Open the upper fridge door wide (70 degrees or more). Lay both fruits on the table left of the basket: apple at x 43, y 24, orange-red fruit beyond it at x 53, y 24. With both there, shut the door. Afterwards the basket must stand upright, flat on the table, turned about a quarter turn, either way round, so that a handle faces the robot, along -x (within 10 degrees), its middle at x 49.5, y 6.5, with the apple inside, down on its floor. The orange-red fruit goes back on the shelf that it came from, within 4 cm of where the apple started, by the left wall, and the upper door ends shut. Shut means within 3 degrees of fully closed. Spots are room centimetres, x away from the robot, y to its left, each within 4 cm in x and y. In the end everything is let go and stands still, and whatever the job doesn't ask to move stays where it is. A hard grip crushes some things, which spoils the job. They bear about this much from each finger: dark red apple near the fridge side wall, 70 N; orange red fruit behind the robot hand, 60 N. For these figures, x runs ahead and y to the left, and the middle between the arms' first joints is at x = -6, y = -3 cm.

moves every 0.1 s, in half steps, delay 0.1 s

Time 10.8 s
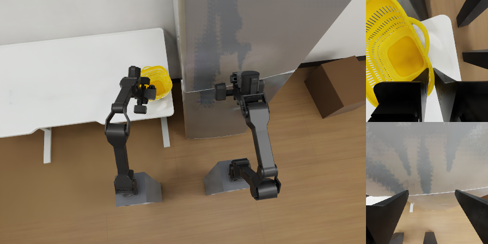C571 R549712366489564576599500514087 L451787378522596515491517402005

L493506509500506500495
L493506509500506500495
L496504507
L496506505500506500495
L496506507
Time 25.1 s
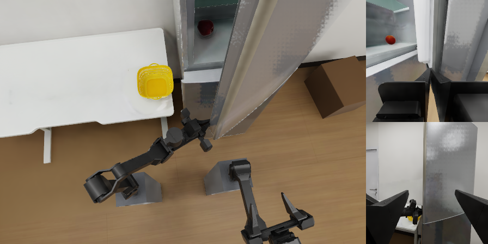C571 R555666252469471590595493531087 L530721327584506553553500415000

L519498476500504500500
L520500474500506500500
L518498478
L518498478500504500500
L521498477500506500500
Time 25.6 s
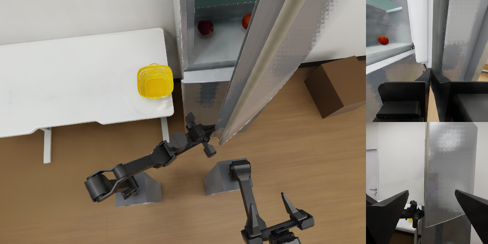C571 R555666252469471590595493531087 L535721321586505550550500414000

L520498479
L521498477500506500500
L523500477
L523502477500504500500
L522500479500504500500
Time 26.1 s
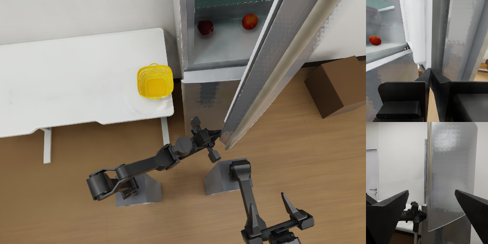C571 R555666252469471590595493531087 L540720316588505547547500412000

L520500481500506500500
L520498479
L520500479500504500500
L525498478
L524500480500504500500
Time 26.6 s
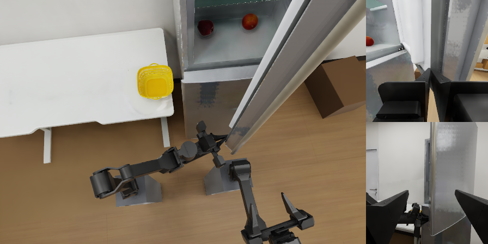C571 R555666252469471590595493531087 L545720311590505543544500410000

L522500479500506500500
L522500479
L524498480500504500500
L524502480500504500500
L522500479500506500500
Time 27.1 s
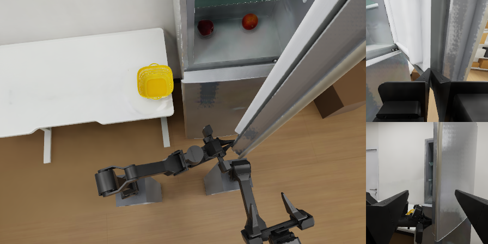C571 R555666252469471590595493531087 L551720305591505540540501409000

L524500482
L526500482500504500500
L526502482
L525502484500504500500
L525500484
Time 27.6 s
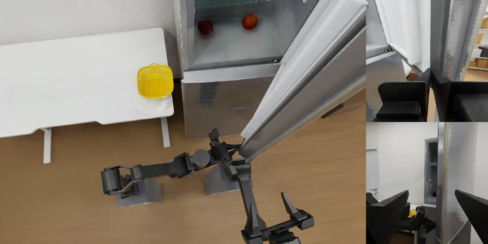C571 R555666252469471590595493531087 L557720301593505537537501407000

L526500482500504500500
L526500482500504500500
L523502484
L525502484500504500500
L527502485499506502500
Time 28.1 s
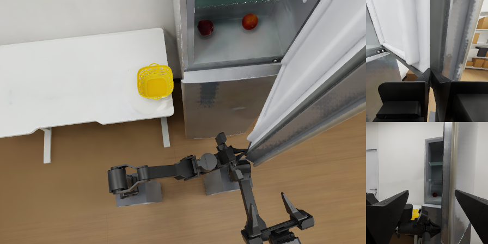C571 R555666252469471590595493531087 L563720297594505535535501406000

L527502485
L527502485500504500500
L527502485
L527504485500504500500
L527502487500504500500
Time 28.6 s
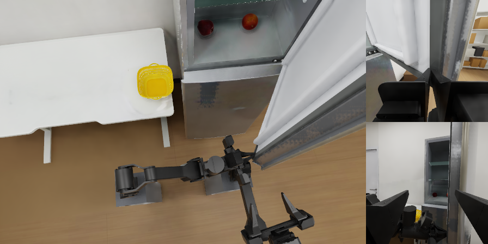C571 R555666252469471590595493531087 L570720293595505532532501405000

L527502485499506502500
L528502487
L528504487
L528502487500504500500
L528502487
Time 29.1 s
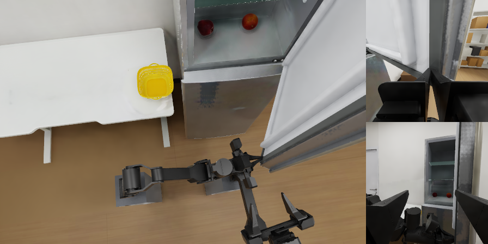C571 R555666252469471590595493531087 L576721290596506528528501404000

L528502489500504500500
L528502487
L528502487500504500500
L527502487
L528502489500504500500
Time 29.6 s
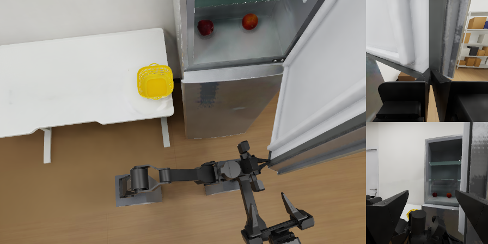C571 R555666252469471590595493531087 L583721287596505526526501403000

L530502490
L528502489
L528504489499504502500
L529504491
L529502491
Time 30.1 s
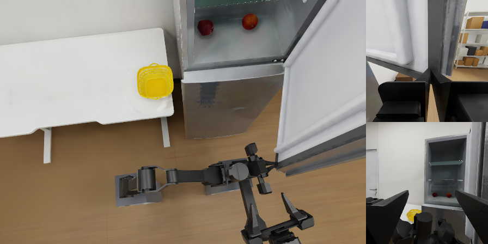C571 R555666252469471590595493531087 L590721284597505524524501403000

L530504490500502500500
L530502490
L489482489504504487500
L445462487507504475500
L427450488507502467540
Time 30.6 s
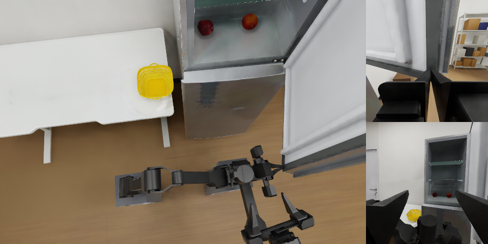C571 R555666252469471590595493531087 L593720281598501521521501402000

L424446489508500465540
L457472492504500478540
L486492498502500494540
L500500500500500500538
L499500502500498500526
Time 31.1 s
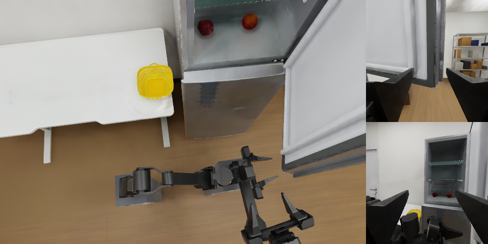C571 R555666252469471590595493531087 L582711279596481520520501402071

L500502500500500500505
hold
hold
hold
hold
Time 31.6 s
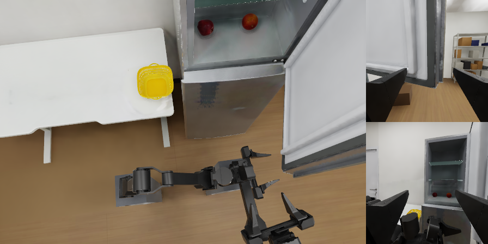C571 R555666252469471590595493531087 L582711279596481520521501402086

L496500505
L489498516494498500500
L478494535488498499500
L468494556483498495500
L456492569477496494500
L443496578471496494500
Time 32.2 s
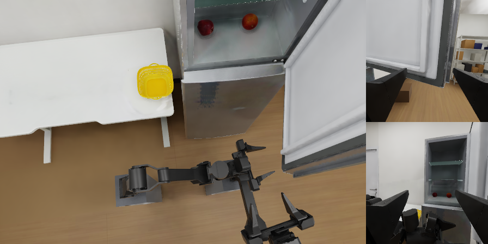C571 R555666252469471590595493531087 L577710288595482524523492403086

L430494587467496491500
L419496592463494490500
L408498593460494487500
L396500590457492484500
L389504586455492483500
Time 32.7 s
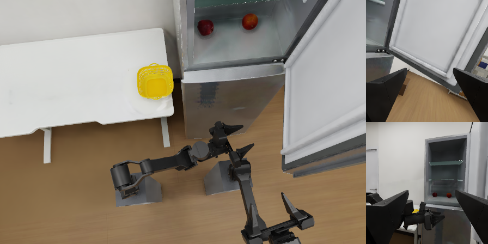C571 R555666252469471590595493531087 L560709309592483535527463411086

L383506580453492481500
L377512570454492479500
L374516559453492477500
L375522546453490475500
L378524537456490473500
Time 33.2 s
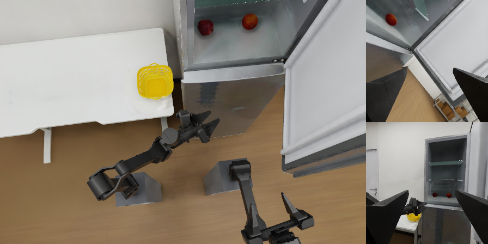C571 R555666252469471590595493531087 L527711330584486552524423441086

L383526526458490472500
L389528517458490472500
L398532509460490472500
L408532502464492471500
L418532498468492473500
